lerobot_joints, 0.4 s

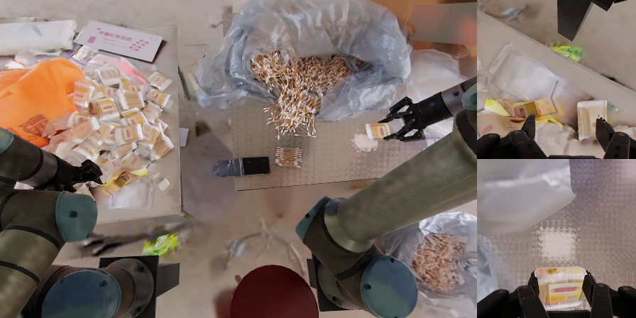R joints 38 -70 110 -103 -72 -148, 428 -499 49, -2 53 -85, -100 -3 0, 53. L joints 84 -118 147 -120 -91 -37, 261 403 90, 1 0 -100, -52 86 -1, 71. Camera 79 5 762, 35 -3 -94, -4 -100 2
{"right_j1.pos": 37.5, "right_j2.pos": -70.4, "right_j3.pos": 109.8, "right_j4.pos": -103.0, "right_j5.pos": -71.8, "right_j6.pos": -147.8, "right_grip.pos": 60, "left_j1.pos": 83.7, "left_j2.pos": -117.5, "left_j3.pos": 146.6, "left_j4.pos": -120.3, "left_j5.pos": -90.6, "left_j6.pos": -36.8, "left_grip.pos": 81}

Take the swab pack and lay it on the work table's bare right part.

{"right_j1.pos": 37.0, "right_j2.pos": -66.9, "right_j3.pos": 110.3, "right_j4.pos": -106.8, "right_j5.pos": -72.1, "right_j6.pos": -148.3, "right_grip.pos": 14, "left_j1.pos": 94.9, "left_j2.pos": -113.3, "left_j3.pos": 147.6, "left_j4.pos": -125.0, "left_j5.pos": -90.7, "left_j6.pos": -27.6, "left_grip.pos": 82}
